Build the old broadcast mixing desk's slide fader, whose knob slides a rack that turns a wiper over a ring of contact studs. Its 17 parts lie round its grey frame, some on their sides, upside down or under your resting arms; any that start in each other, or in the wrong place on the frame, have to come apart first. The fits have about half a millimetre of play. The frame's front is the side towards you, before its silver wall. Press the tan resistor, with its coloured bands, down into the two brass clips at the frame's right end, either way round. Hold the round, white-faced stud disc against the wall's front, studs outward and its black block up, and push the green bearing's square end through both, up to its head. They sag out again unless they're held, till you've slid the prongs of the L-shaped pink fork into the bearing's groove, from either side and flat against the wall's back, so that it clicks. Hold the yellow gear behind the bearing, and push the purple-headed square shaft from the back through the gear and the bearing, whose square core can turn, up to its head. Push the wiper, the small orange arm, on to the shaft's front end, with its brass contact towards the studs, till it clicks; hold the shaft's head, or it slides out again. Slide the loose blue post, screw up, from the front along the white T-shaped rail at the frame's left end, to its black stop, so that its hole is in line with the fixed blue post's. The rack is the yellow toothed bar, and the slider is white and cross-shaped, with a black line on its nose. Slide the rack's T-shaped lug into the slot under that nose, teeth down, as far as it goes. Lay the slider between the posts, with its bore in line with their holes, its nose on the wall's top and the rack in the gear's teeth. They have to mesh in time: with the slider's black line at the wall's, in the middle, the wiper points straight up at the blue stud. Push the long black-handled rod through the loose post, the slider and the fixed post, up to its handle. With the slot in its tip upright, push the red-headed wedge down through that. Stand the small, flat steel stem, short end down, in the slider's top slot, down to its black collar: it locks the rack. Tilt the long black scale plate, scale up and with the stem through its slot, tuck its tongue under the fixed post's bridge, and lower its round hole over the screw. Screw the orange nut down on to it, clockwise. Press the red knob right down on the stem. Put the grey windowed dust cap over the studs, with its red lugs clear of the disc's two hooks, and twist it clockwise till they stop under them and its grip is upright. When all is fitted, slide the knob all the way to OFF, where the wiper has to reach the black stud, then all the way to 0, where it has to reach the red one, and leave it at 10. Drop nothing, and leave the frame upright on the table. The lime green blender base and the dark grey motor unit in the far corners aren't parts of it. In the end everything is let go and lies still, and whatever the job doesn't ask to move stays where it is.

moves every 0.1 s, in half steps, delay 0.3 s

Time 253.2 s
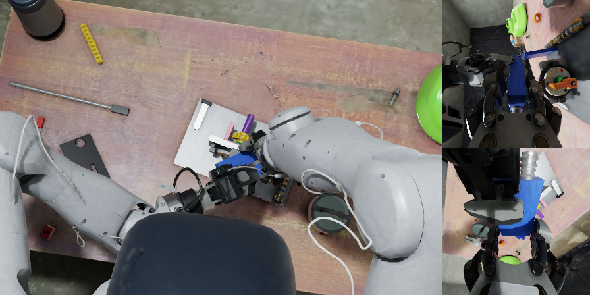C581 R519782290471596496460492591067e553648259 L518780281589522541476597498038e414708282

L500498500500500500472
L500498500500500500472
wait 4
R500500502500500500514
R500500502500500500508
R500500502500500500506
R502502500
